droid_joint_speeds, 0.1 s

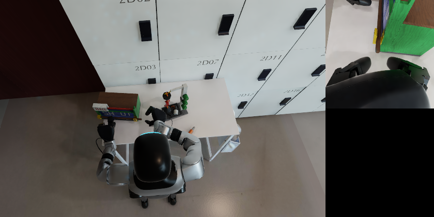R joints -45 -17 57 6 31 51 -49, 343 45 76, 19 72 -67, 98 -10 17, 27, tips -15 68 127, -16 102 124, -50 44 58. L joints -11 32 -26 38 40 2 72, 343 244 61, 85 -11 -52, 51 -8 85, 16, tips 8 71 122, 9 94 127, 46 41 54. Camera -126 -34 1085, 46 -1 -89, -7 -100 -2

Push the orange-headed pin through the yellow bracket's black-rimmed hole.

[0.01, -0.29, 0.04, -0.43, 0.04, 0.22, 0.02, 0.61, -0.002, -0.011, 0.002, 0.000, 0.000, 0.000, 0.000, 0.000, 0.000, 0.24, 0.19, 0.05, -0.41, -0.07, -0.03, -0.08, 0.77, 0.000, 0.000, 0.000, 0.000, 0.000, 0.000, 0.000, 0.000, 0.000]
